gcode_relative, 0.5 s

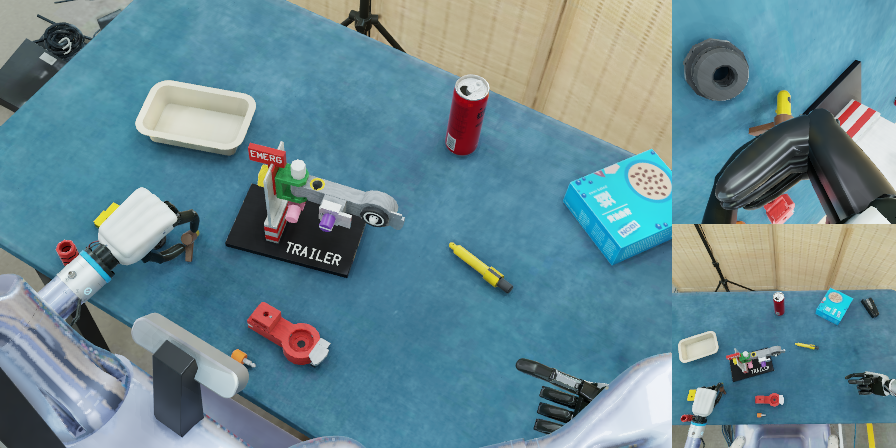R 357 -266 170, 31 95 4, 39 -8 -91, 43, tips -25 91 118, -43 123 140, -31 76 72, -48 78 65, -63 79 55. L 326 274 41, 48 -45 -75, 78 -17 60, 27, tips 9 95 114, 31 116 139, 28 79 84, 44 75 72, 59 76 62. Camera -125 -304 1135, 46 31 -83, 55 -83 0

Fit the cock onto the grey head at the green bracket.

T1 G91 G1 X0.0 Y0.0 Z0.0 A0.0 B0.0 C0.0 S50.3
T2 G91 G1 X1.5 Y-1.0 Z-1.9 A0.3 B0.2 C0.1 S0.0
T2 M100 (thumb) -0.8 1.1 -2.4
T2 M100 (index) -0.3 -3.9 -1.4
